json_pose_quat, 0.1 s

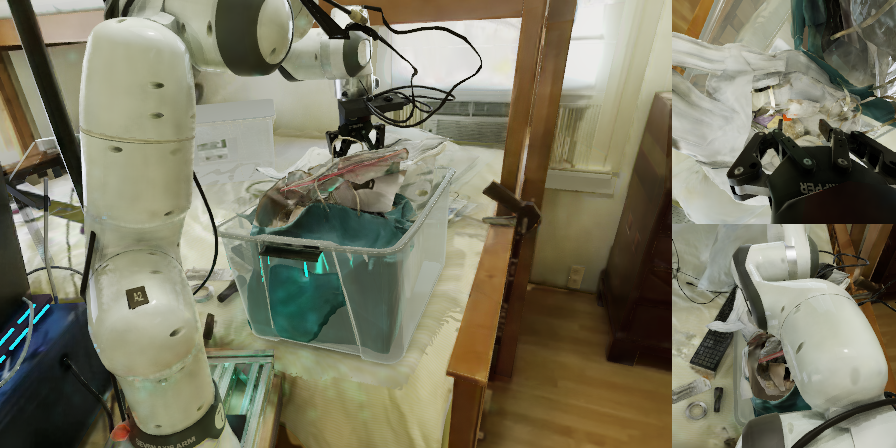R 562 -270 310, 2 -2 -100, -37 93 -3, 62. Camera -411 -270 657, 89 6 -46, 3 -100 -6
{"arm": {"position": [0.562, -0.270, 0.310], "rotation": [0.010, -0.186, 0.982, -0.013], "gripper": 0.062}}

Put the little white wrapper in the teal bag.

{"arm": {"position": [0.549, -0.265, 0.312], "rotation": [0.004, -0.240, 0.971, -0.013]}}
